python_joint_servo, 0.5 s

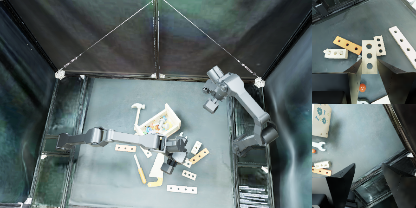R joints -61 82 82 -82 0 -19, 213 -312 192, 12 8 -99, 80 -59 5, 53. L joints 1 141 128 -41 8 21, -69 -152 79, -19 -56 -81, -89 44 -10, 25. Camera -302 -70 1373, 38 4 -92, 4 -100 -3
right.servo_j([-1.057, 1.425, 1.426, -1.427, 0.002, -0.326])
right.gripper.move(0.053)
left.servo_j([0.014, 2.464, 2.227, -0.716, 0.143, 0.369])
left.gripper.move(0.025)

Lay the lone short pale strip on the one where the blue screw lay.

left.servo_j([-0.074, 2.570, 2.273, -0.602, 0.120, 0.152])
left.gripper.move(0.018)
